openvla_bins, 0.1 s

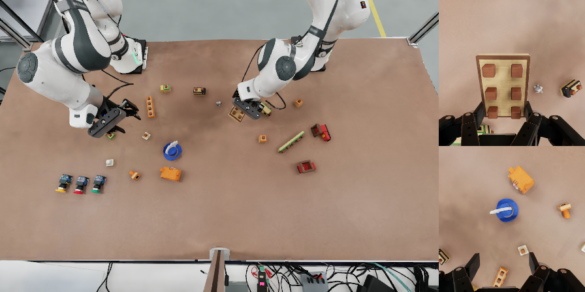R -344 -84 775, 28 28 92, -77 63 4, 78. L 103 -184 919, -28 13 95, -82 -56 -16, 64. Camera 928, -2 -33 -94

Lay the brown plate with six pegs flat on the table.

125 132 131 127 121 130 221 130 131 134 129 135 126 66
